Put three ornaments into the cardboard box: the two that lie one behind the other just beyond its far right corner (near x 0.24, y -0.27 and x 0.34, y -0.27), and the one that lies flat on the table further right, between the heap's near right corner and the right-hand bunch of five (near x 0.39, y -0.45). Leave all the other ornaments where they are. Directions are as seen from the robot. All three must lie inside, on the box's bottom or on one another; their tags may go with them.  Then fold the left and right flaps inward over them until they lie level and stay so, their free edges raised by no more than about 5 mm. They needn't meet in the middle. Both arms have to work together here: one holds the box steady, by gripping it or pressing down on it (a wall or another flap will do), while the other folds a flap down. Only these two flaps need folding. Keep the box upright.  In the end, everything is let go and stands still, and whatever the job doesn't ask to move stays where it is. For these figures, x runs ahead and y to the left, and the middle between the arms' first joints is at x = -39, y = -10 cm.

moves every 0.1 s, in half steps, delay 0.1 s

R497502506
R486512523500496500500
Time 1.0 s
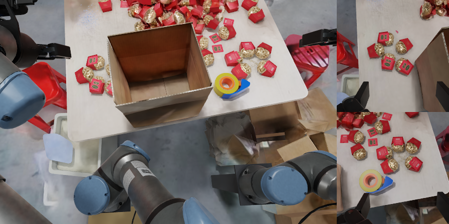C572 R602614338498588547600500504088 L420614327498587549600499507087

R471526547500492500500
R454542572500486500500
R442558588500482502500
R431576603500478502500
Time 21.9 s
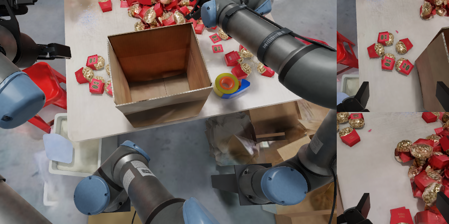C572 R518662416438576517518493598087 L420614327498587549600499507087

R601742515487514487500
R587692499489512487500
R575664498489510489500
R522544498
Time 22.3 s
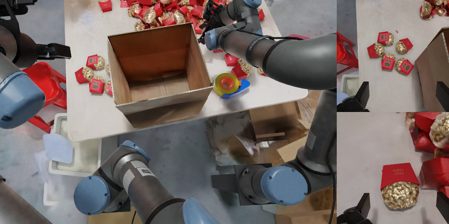C572 R536705418447583515526499596087 L420614327498587549600499507087

hold
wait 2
R496510502499498506500
R492522501497496510500
R490530501497494514500
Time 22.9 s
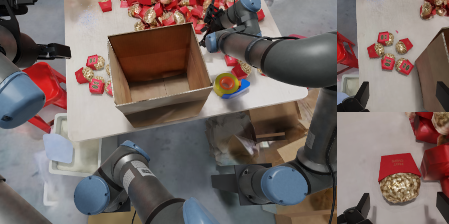C572 R535707418444582514525500597087 L420614327498587549600499507087

R492528503497494512500
R492528503497496508500
R489528505
R490524503
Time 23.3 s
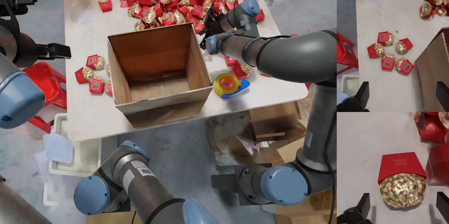C572 R534711418440579511523503597087 L420614327498587549600499507087

R487520505
R488516503
R490514503
R492510503
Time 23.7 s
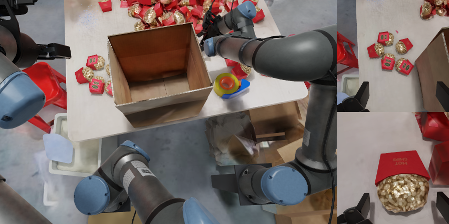C572 R532715419440579511523504597087 L420614327498587549600499507087

R496506504500500500465
R496504502502500500465
R498502500502500500465
R498502500500500500481
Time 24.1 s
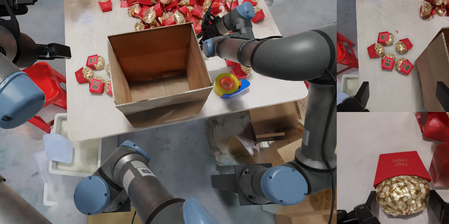C572 R531716419440579512523503597071 L420614327498587549600499507087

R498502500498500500482
R498502500498500500482
R500490498500500500482
R504478498
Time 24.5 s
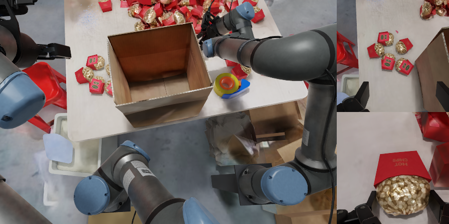C572 R531716419440579511523503597070 L420614327498587549600499507087

R506468499
R506462501
R508462501
R508460501
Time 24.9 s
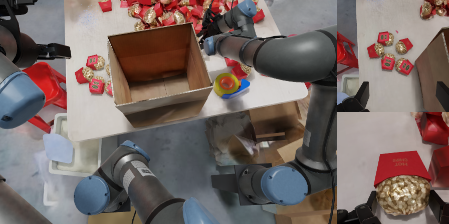C572 R532712419440579511523503597070 L420614327498587549600499507087

R508460501
R506460501
R504470500
R504482502
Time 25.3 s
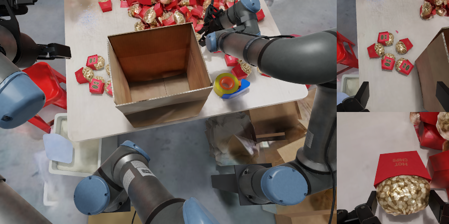C572 R533706418440579511523503597070 L420614327498587549600499507087

R502492502
R502494502
R502494502
R502494502
R502494502
R500494502
R500494502
R500496502
R500496502
R500496500
hold
R490474499502498500490
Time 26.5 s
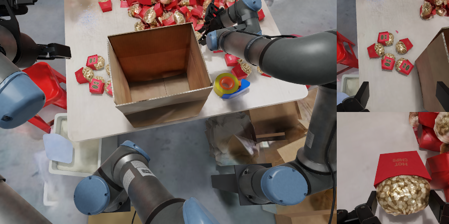C572 R533704419440579512523503597070 L420614327498587549600499507087

R463410492506494501490
R426320478514488499490
R401242451520482500490
R430316460514486499490
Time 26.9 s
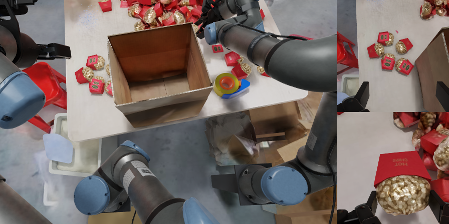C572 R525684416439578513518498598070 L420614327498587549600499507087

R432298438514484501490
R435278413516484502490
R442300421516486504490
R461328417514488503490
